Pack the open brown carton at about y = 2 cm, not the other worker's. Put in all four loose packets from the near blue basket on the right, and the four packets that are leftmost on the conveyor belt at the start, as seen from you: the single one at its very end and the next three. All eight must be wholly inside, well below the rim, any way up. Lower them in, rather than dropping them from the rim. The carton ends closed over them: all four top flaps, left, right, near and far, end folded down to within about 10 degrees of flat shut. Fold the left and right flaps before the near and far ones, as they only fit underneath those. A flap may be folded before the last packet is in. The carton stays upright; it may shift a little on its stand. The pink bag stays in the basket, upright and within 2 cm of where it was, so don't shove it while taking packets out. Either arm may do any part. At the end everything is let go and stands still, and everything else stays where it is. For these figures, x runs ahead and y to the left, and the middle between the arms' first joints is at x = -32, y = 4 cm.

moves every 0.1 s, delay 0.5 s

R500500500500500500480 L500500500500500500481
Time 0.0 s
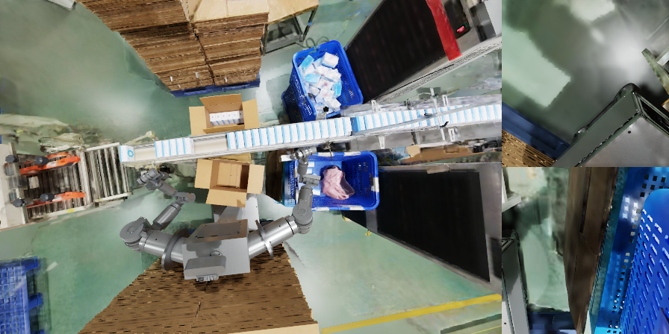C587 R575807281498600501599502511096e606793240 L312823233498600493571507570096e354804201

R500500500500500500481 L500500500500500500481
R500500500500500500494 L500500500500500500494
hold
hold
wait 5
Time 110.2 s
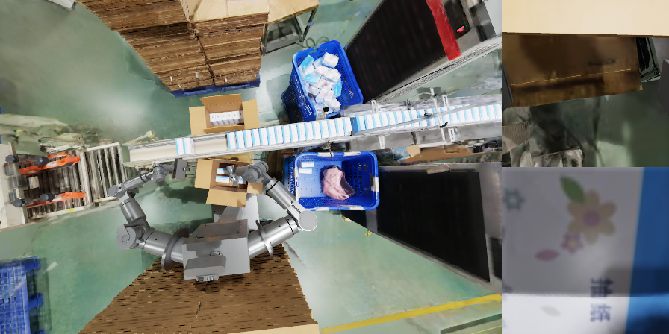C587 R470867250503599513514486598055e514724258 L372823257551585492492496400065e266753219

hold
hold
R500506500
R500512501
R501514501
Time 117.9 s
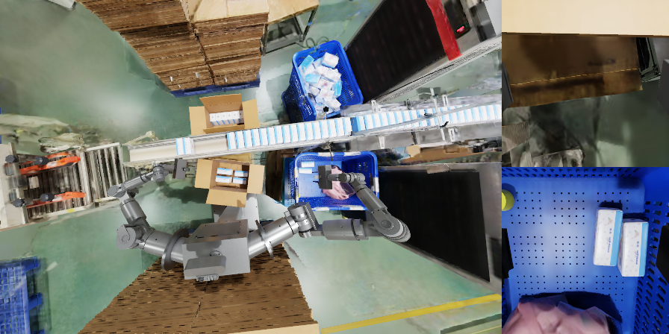C587 R624786242482598499497501600064e651652191 L372823257551585492492496400065e266753219

hold
hold
hold
R502502500e504504499
R505509499499501501500e510512498
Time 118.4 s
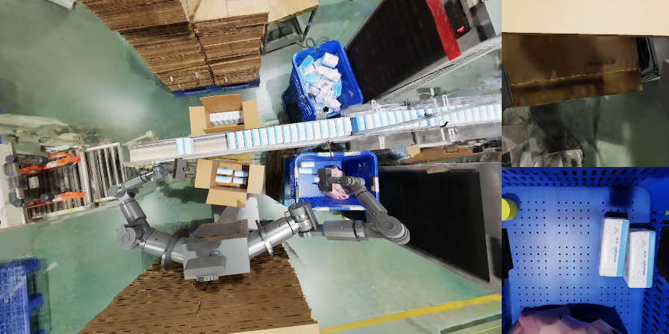C587 R624789240480598500497500600064e655657187 L372823257551585492492496400065e266753219

R508518499e517523499
R511527499499501500500e524534498
R513536500e528545499
R513544502498501499500e529554501
R512551503498501498500e528562504
R509557506499501498500e524568504
R506561508499502498500e519573507
R501564512500502497500e513575511
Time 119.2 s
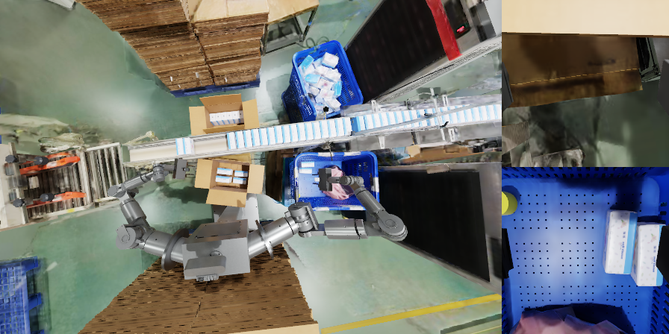C587 R630801239480598498498501600064e663671187 L372823257551585492492496400065e266753219

R496563516500501496500e506575515
R491560519500501495500e500572517
R487555521501501495500e494566518
R485549521502501496500e490559518
R484540521502501496500e488549517
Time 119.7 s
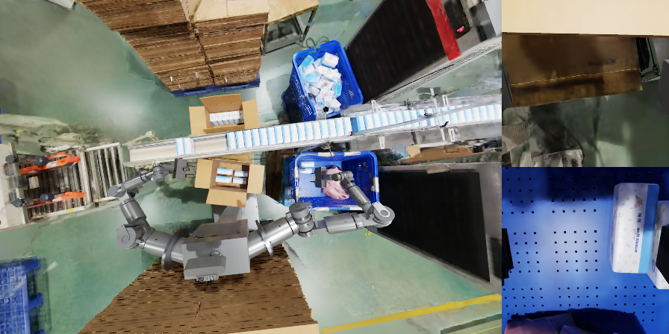C587 R637833243487599496502504600064e674706190 L372823257551585492492496400065e266753219

R484532518502500496500e487540516
R487522515502500497500e490528512
R492512510e493516507
R496504503e497506502
hold
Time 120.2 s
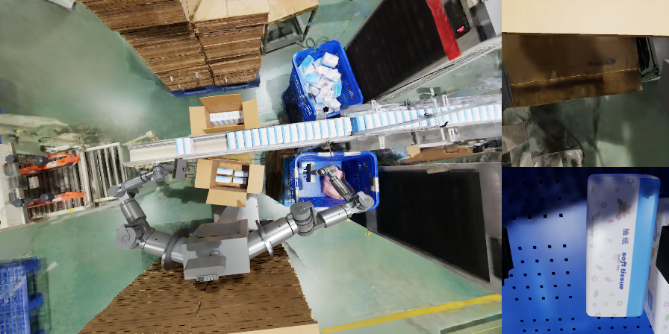C587 R632861254497600498504502600064e673739198 L372823257551585492492496400065e266753219

hold
hold
hold
R500506501500500500510
R499512501500500500510
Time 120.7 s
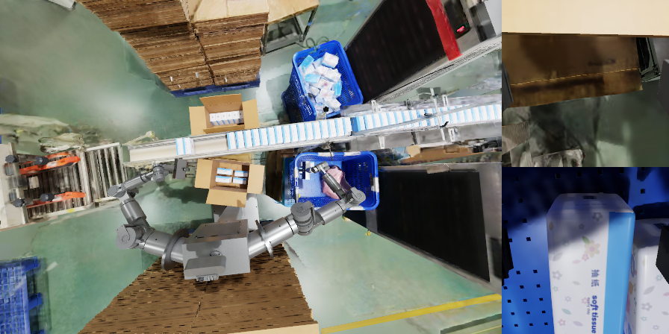C587 R628867258500600500504500600064e669749203 L372823257551585492492496400065e266753219

R498514501
R498514501
R498513500
R498512500
R499512500
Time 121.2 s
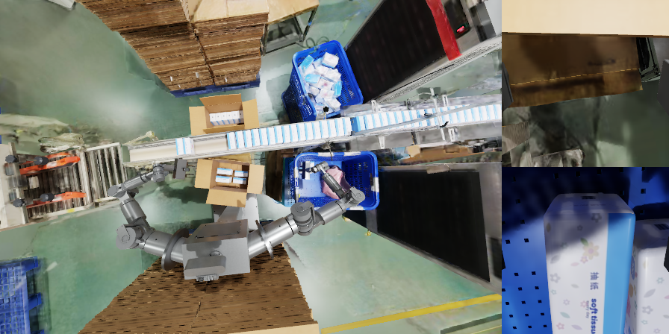C587 R628870258500600500504500600073e669751203 L372823257551585492492496400065e266753219

R500513500
R500513500
R499514499e495512497
R499514499e495513497
R499514497
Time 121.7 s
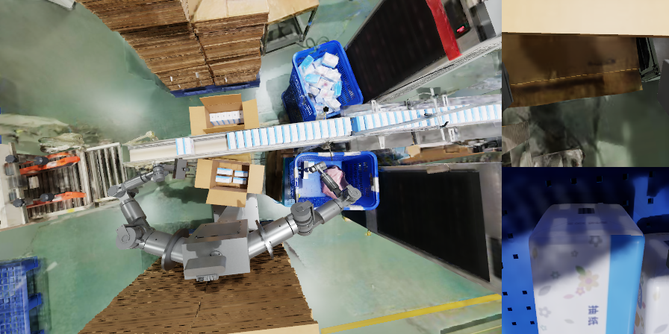C587 R627877259500600500504500600073e667756205 L372823257551585492492496400065e266753219

R500513500
R500508500500500500473
R499502499500500500473
R500500499500500500492
R500500500500500500492
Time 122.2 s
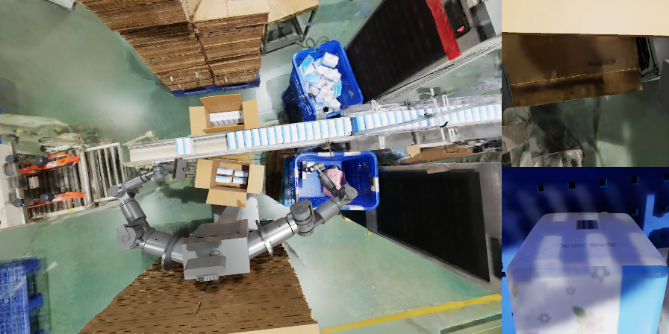C587 R627884259500600500504500600073e664760205 L372823257551585492492496400065e266753219

R500500500500500500492
R500494500
R500488500
R501486501
R501486501
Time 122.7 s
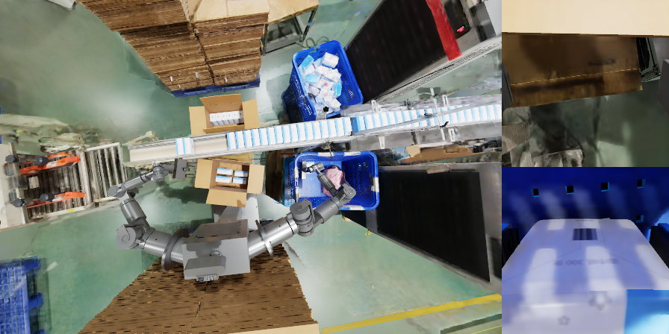C587 R627886259500600500504500600055e664761205 L372823257551585492492496400065e266753219

R500487500
R500487500
R500486501
R500486501
R501487501
R501487501
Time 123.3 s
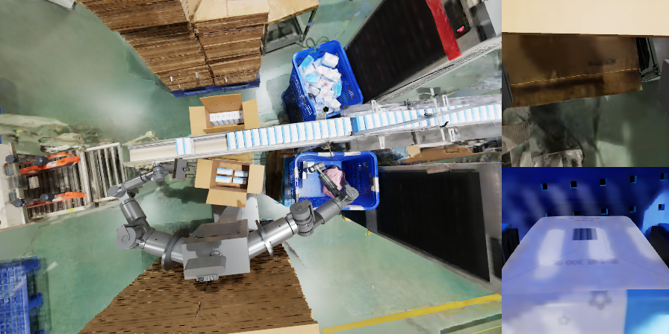C587 R627880258500600500504500600055e666758204 L372823257551585492492496400065e266753219

R500486501
R500486501
R500486500
R500486500
R501486501
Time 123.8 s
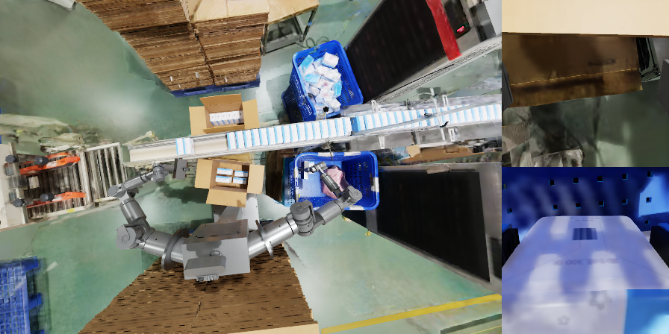C587 R627871259500600500504500600055e668753203 L372823257551585492492496400065e266753219

R501487501
R500493501
hold
hold
hold
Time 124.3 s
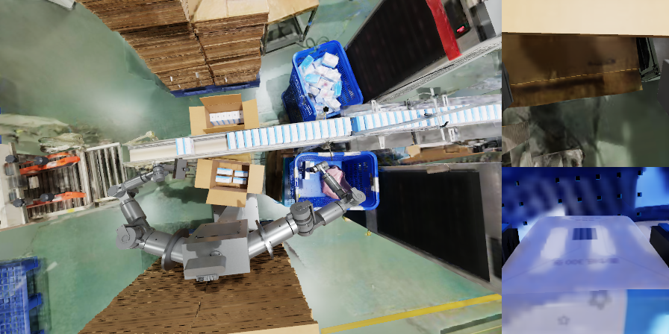C587 R627865258500600500504500600055e669749202 L372823257551585492492496400065e266753219

R502496499500501500490e502496499
R506485498500503501490e506484495
R512470496500505503490e510469490
R516455494500507504490e513454485
R518443492501508504490e512442481
R515434493501509504490e508433479
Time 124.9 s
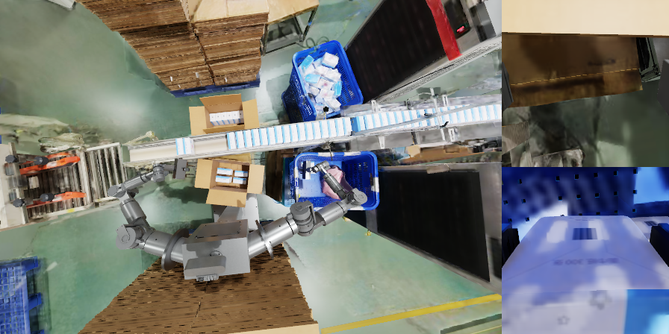C587 R628861258499600500506500600055e671742200 L372823257551585492492496400065e266753219

R511427492501509503490e502427480
R505424492502509503490e496422479
R499424492501509503490e488422479
R493428492501508502490e482426482
R488435493501507502490e477432483
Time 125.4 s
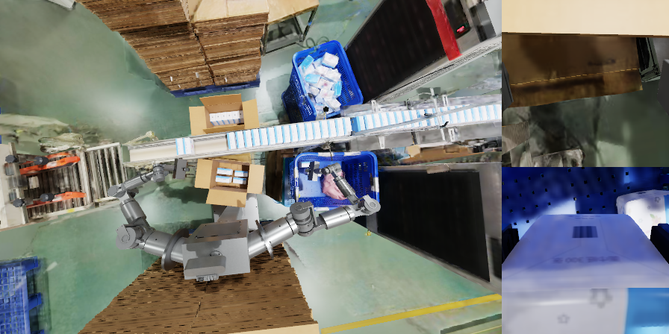C587 R634836255491600501519501598055e674720193 L372823257551585492492496400065e266753219

R486444493501505502490e475441486
R486456494501504501490e476453489
R488469495500504500490e480466493
R493483497e488481496
R498494499e496493498
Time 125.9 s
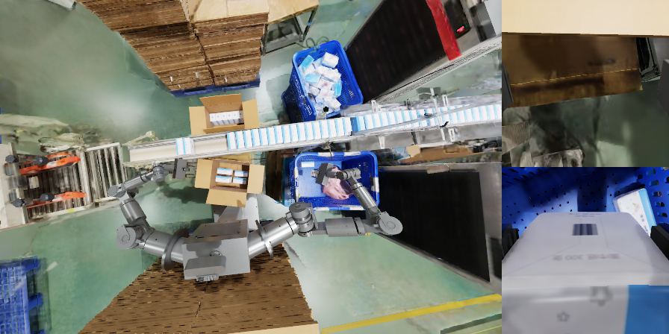C587 R630795251485599505535500594055e669682183 L372823257551585492492496400065e266753219

hold
hold
hold
hold
R500499501e499499501
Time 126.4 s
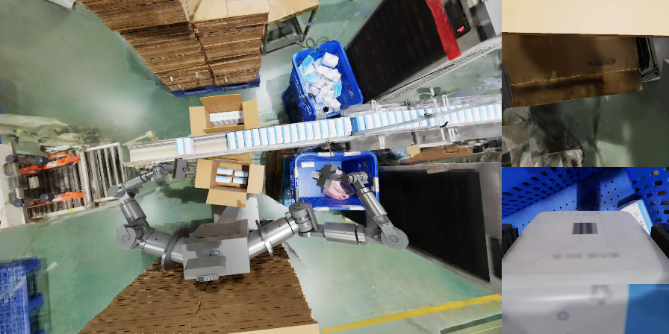C587 R625781248484598507540500592055e660664179 L372823257551585492492496400065e266753219

R501495504500500498490e497495504
R501491508500500495490e493490508
R500487512500500494490e489485513
R498483515500499492490e485480518
R496480518500499490490e481478522
R492478522501499490490e477476527
R485477526501498489490e472475533
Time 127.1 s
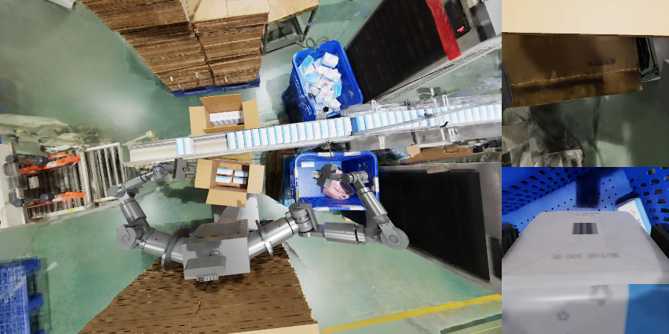C587 R625779250487599507540499592055e658661182 L372823257551585492492496400065e266753219

R478477529501497488490e467476539
R469480530501496488490e463478543
R459482530502495489490e459481547
R449487529502494490490e455486549
R439492527502494491490e450491553
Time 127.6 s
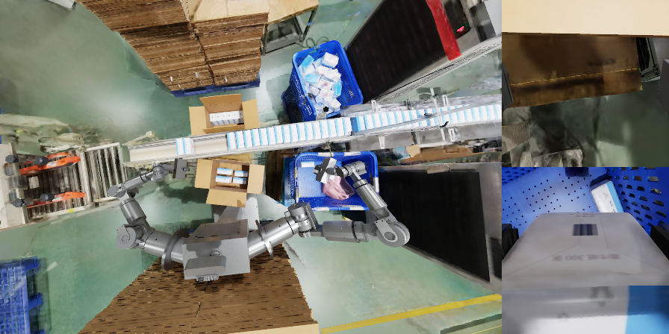C587 R621768261506600508537491592055e647651195 L372823257551585492492496400065e266753219

R430499522502493493490e446497554
R422506515501492495490e444504554
R414513507501492497490e441512554
R409519497500492499490e440519552
R407523486499492501490e439525548
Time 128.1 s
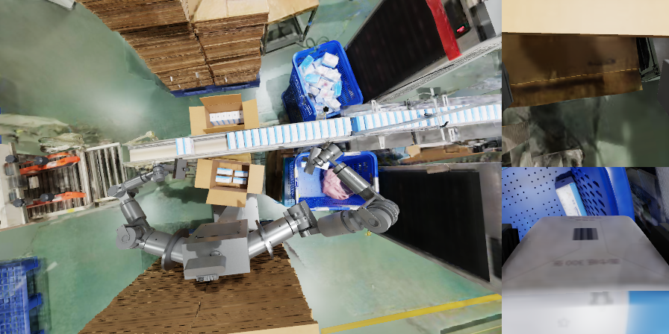C587 R597759278525596513526480595055e624643221 L372823257551585492492496400065e266753219

R407526476498493503490e439531543
R409526466496494505490e441536538
R412525457495495506490e444540533
R417523450494497507490e446542527
R425519446492498508490e451542520
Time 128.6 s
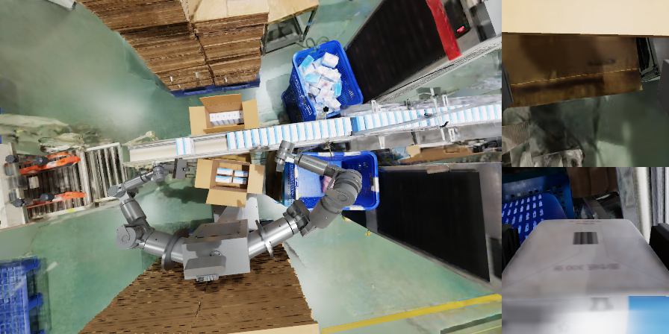C587 R549766280527594519511478597055e593649248 L372823257551585492492496400065e266753219

R433514444491499508490e455542515
R441510444491500507490e459541511
R449506447491501506490e463539507
R457503452492502506490e469535504
R466500459493502505490e475529502
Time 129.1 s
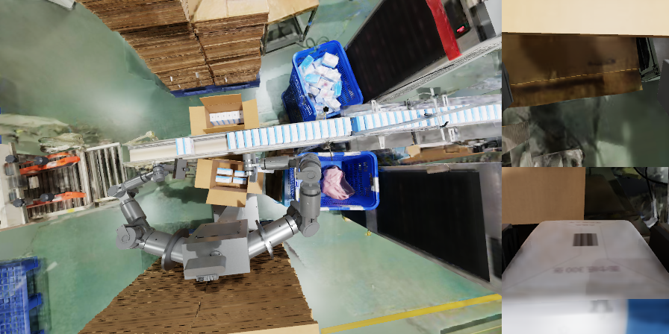C587 R502778257514598511506488599055e563670265 L372823257551585492492496400065e266753219

R474498467493501504490e481523500
R482498476495501503490e487516500
R491499487e492509499
R497500495e496504500
hold
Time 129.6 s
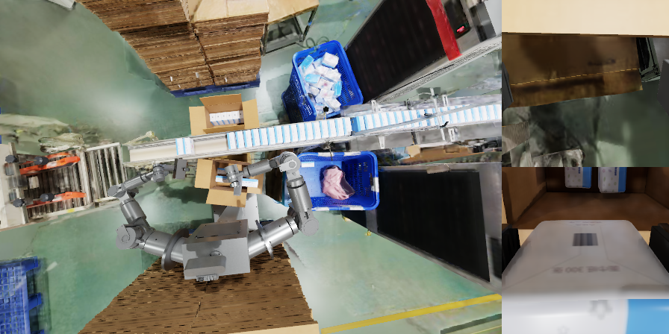C587 R476781230502600496510504599055e546688269 L372823257551585492492496400065e266753219

hold
hold
hold
R494508502499500500490e498509501
R480531509498501502490e491529503
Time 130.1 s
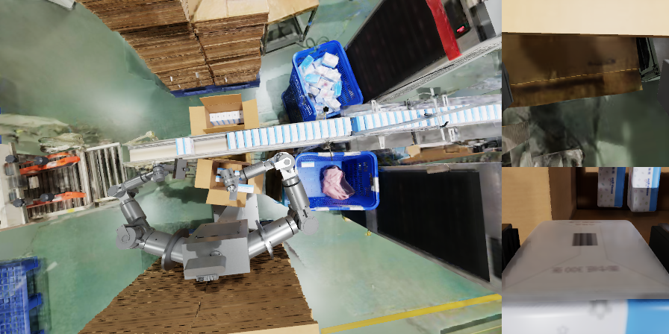C587 R471780224499600492510508599055e540696270 L372823257551585492492496400065e266753219

R468560515497502503490e485552503
R465586517497502501490e480570499
R472605516e480580492
R485613510500500499490e484581485
R498606503501498497490e488573481
R506587497501497497490e492558480
R506552495501498498490e496535486
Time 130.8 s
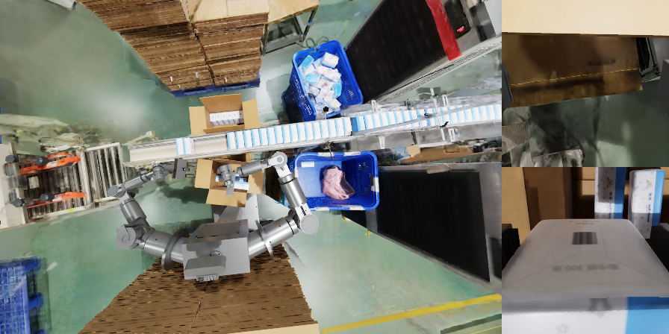C587 R458804231495599489513511599055e535714269 L372823257551585492492496400065e266753219

R504519496e498513494
R501503498
hold
hold
hold
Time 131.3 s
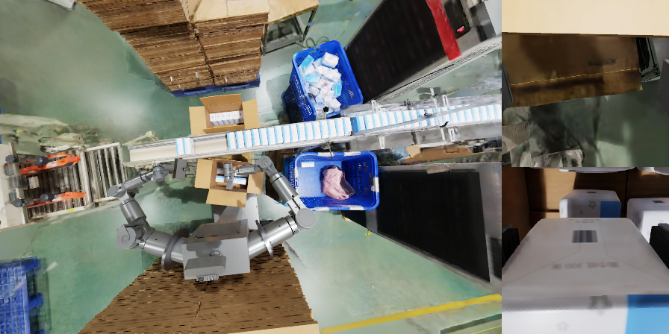C587 R455853234499600491510509599055e529747263 L372823257551585492492496400065e266753219

R500506500
R500512500
R500514499
R500513499
R500512499
R500508499
R500503499500500500514
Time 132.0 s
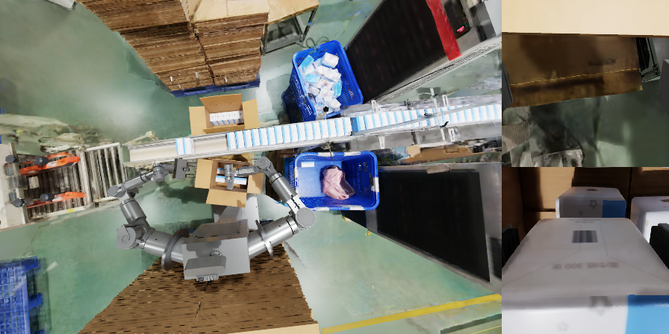C587 R456857234499600491510509599055e528750261 L372823257551585492492496400065e266753219

R500500499500500500509
hold
hold
hold
hold
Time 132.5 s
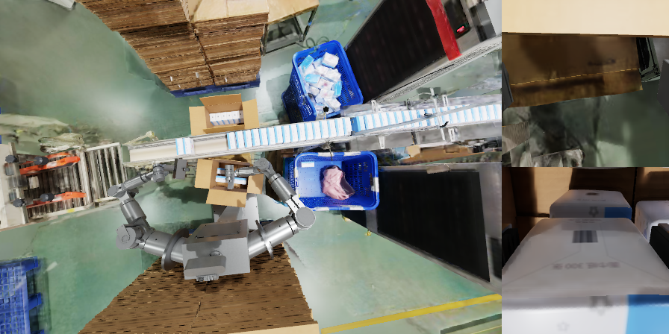C587 R455862234499600491510509599063e528753259 L372823257551585492492496400065e266753219

hold
R500494501
R500488501
R500487502
R500487502
R500486502
R500486502
R500487501
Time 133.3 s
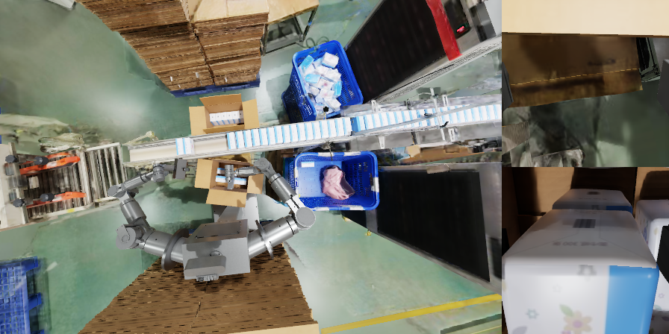C587 R456859233499600491510509599064e528752260 L372823257551585492492496400065e266753219

R500489501e503498502
R499494501e503502501
hold
hold
hold
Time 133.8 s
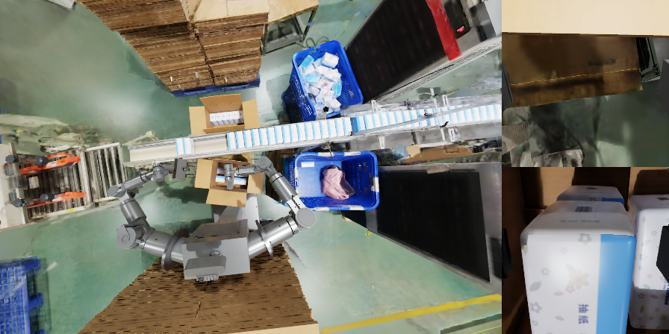C587 R456852234499600491510509599064e529748262 L372823257551585492492496400065e266753219

R500492502e501494503
R500469504500500501500e504477510
R502442506501501502500e507456516
R508425507503501502500e511440518
R517418504504500501500e514431516
R527420500505500499500e517429511
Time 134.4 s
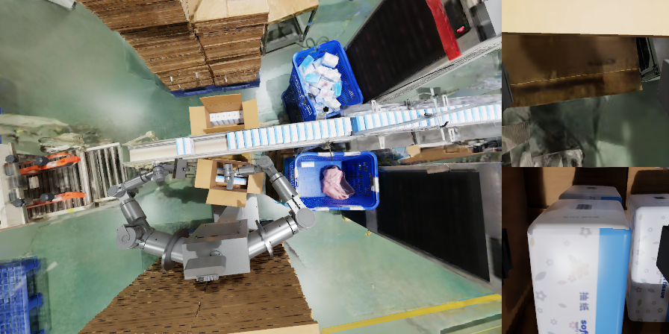C587 R456849234499600491510509599064e530743264 L372823257551585492492496400065e266753219

R531431498505500498500e518435505
R528448497504499498500e516448501
R519470499503500499500e511469500
R507490501e505489500
hold
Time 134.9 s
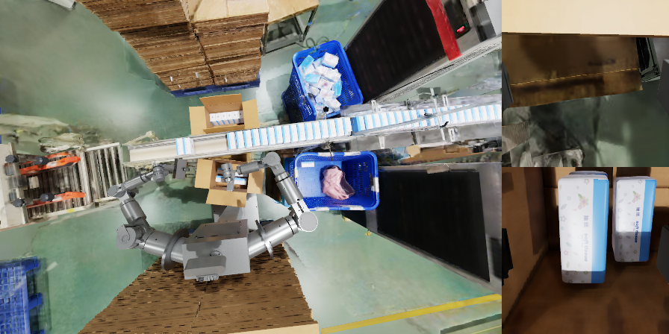C587 R464810235498600496511504599064e535718270 L372823257551585492492496400065e266753219

hold
hold
hold
R502500502e501498500
R508501507501498499500e504494500
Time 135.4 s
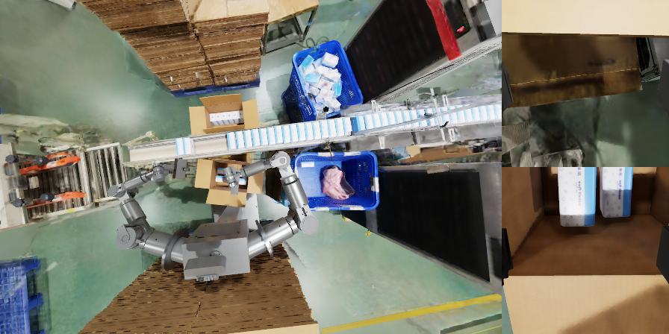C587 R472795234500600500511500599064e541700271 L372823257551585492492496400065e266753219

R516502514502496497500e508489501
R525502520503496495500e512484501
R533502527504496494500e517478500
R541501533504495493500e522473500
R549499537503495492500e526469498
R557496540503496492500e530465496
R564493543503496491500e534462493
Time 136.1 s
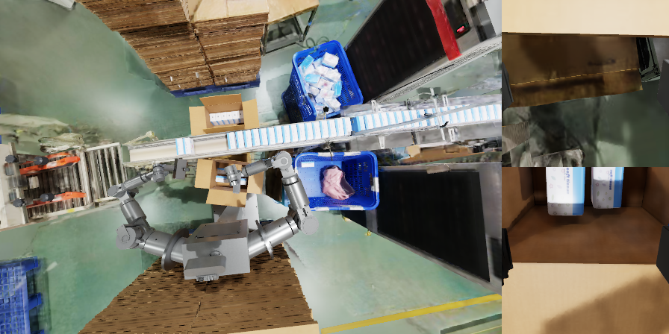C587 R479796239504600503506497600064e545695271 L372823257551585492492496400065e266753219

R571489542502497491500e536460489
R577485540501499491500e540459485
R582481536500500492500e543460481
R585477531499501493500e546459476
R587476524498503495500e547462471
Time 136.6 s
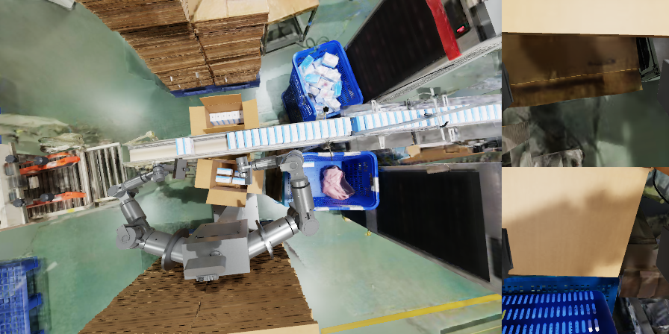C587 R508795259519598509495492600064e560678269 L372823257551585492492496400065e266753219

R587476516498505497500e550464466
R587477508497506499500e550468463
R584478499497507502500e551472458
R580481492498508504500e551476455
R574486485498507506500e549482454
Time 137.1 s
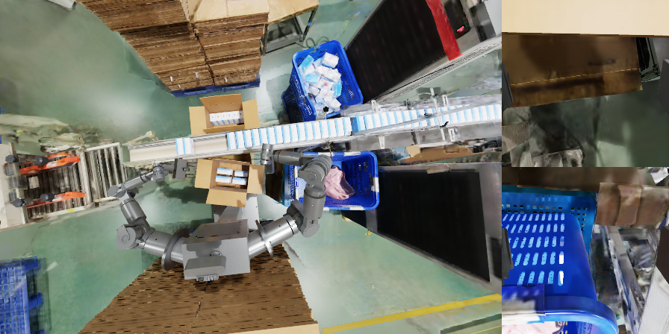C587 R553785277532594507494495600064e583657257 L372823257551585492492496400065e266753219

R568490479498507508500e547488452
R561495475499508510500e546493452
R554500473500508511500e543498452
R547504472501507511500e540502454
R539508471502506511500e537506456
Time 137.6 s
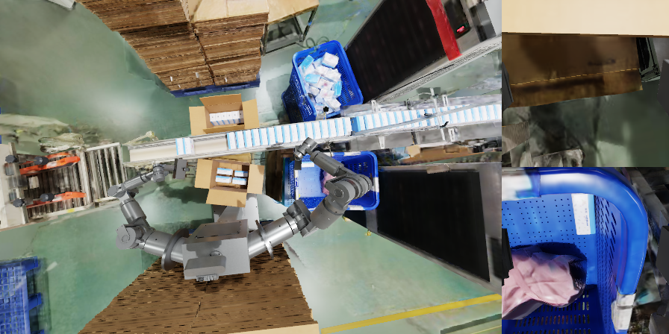C587 R598774274528596498506500600064e610643234 L372823257551585492492496400065e266753219

R533511471503506511500e533509458
R527514472503506511500e530512461
R521516474503505511500e527514465
R517516477503505510500e523514469
R513515479503505508500e520514473
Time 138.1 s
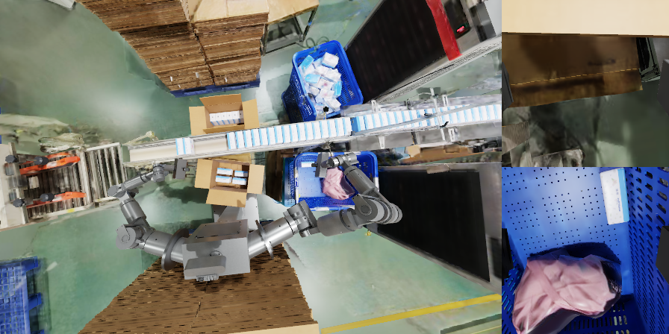C587 R626775259507600496519503598064e632641210 L372823257551585492492496400065e266753219

R509515482503503507500e517514476
R507513486503502506500e514512481
R505510489502503504500e510510486
R503508492501502503500e507507490
R501505496e504504495
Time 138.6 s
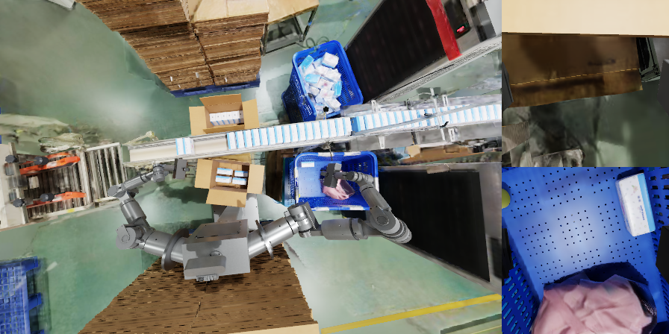C587 R638783246488599502528501596064e646648191 L372823257551585492492496400065e266753219

R500501498e501501497
hold
hold
hold
hold
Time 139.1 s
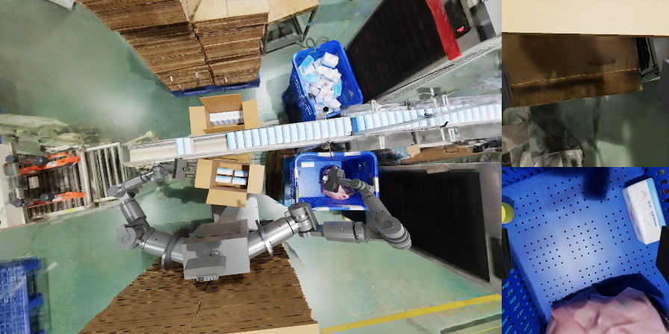C587 R640788240480598506531500595064e652653184 L372823257551585492492496400065e266753219

R503504503501501500500e505506499
R511515511502504501500e515518501
R520530520502508501500e526535505
R525546526503510501500e534551508
R527559530504512502500e536565510
R525570530503514503500e534577512
R520580530502515503500e529585514
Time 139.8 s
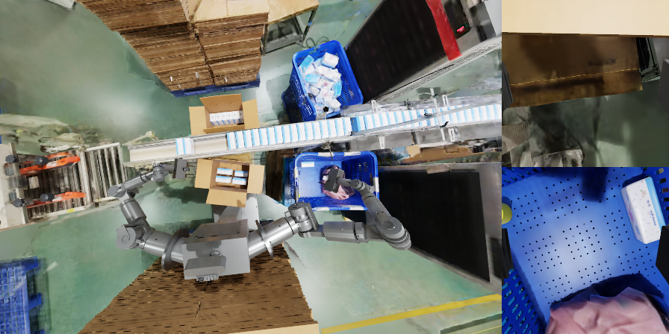C587 R642791243480598508534499594064e656660184 L372823257551585492492496400065e266753219

R512584527501515503500e520588515
R503584522500514502500e511585515
R495579518500512502500e503578514
R490567514500509502500e497566512
R489550510500507502500e495549510
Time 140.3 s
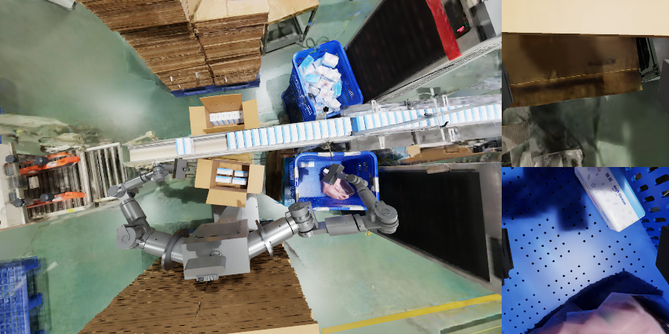C587 R658825259482596519557495582064e671692189 L372823257551585492492496400065e266753219

R492529506500504501500e496528506
R495511501e498511502
R499502500
hold
hold
